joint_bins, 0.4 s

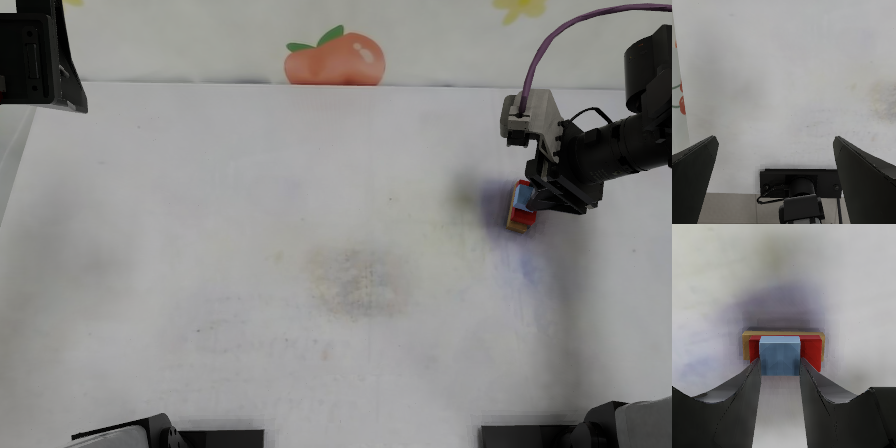R joints -9 100 63 -49 -31 -79, 316 -219 54, 14 50 -85, 95 -31 -2, 28. L joints 12 85 111 -87 6 11, 276 277 326, 50 1 -86, -1 -100 -1, 87. Camera 59 48 614, 36 -1 -93, -1 -100 1

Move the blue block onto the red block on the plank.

124 131 130 127 128 124 0 128 128 128 128 128 128 255
